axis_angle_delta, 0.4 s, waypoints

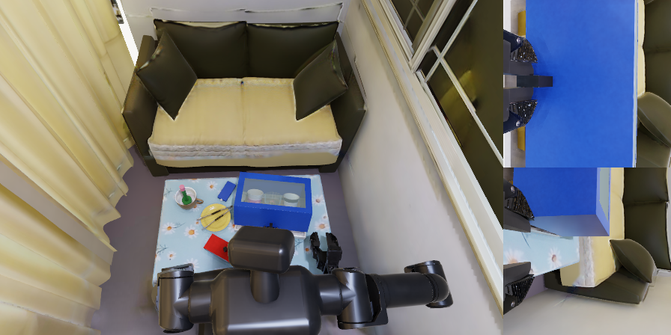R 310 -284 148, 93 -8 -37, -8 -100 -1, 37. L 363 -71 95, 88 -14 -45, -16 -99 0, 13. Camera -143 45 1392, 54 -3 -84, -5 -100 1

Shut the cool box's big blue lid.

right rotation: -0.15 0.99 0.09 0.1; gripper: 3.8
left position: -0.7 0.2 -3.0; rotation: 0.09 -1.00 -0.02 0.7; gripper: 0.8
